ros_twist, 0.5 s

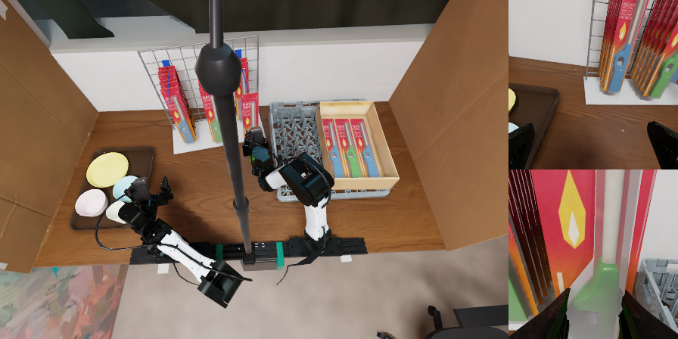R 436 -27 188, 99 15 0, 15 -99 1, 36. L 223 337 200, 99 6 -13, 7 -99 12, 91. Camera -186 -19 976, 49 -1 -87, -4 -100 -1

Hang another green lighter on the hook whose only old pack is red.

right_twist: {linear: {x: 0.002, y: 0.004, z: 0.011}, angular: {x: 0.05, y: -0.07, z: 0.02}}
right_gripper: {position: 0.000}
left_twist: {linear: {x: 0.000, y: 0.000, z: 0.000}, angular: {x: 0.00, y: 0.00, z: 0.00}}
left_gripper: {position: 0.091}
